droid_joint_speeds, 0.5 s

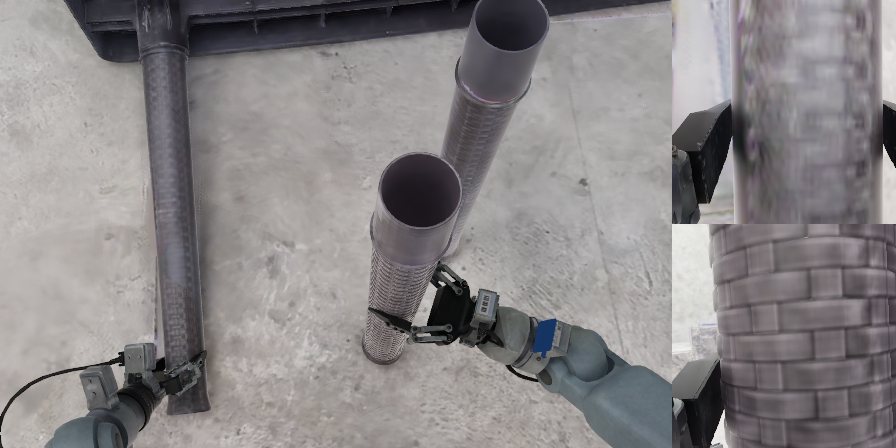R joints -54 48 -20 82 53 46 -44, 400 -21 385, 37 88 31, 92 -39 0, 72. L joints 77 -65 -33 -76 -31 31 25, 398 294 51, 56 -37 -74, -7 -91 40, 67. Camera 110 67 1452, 34 -3 -94, -9 -100 0

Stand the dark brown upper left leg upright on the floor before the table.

[-0.16, 0.19, 0.31, -0.11, -0.10, -0.09, -0.22, 0.70, 0.00, 0.00, 0.00, 0.00, 0.00, 0.00, 0.00, 0.74]
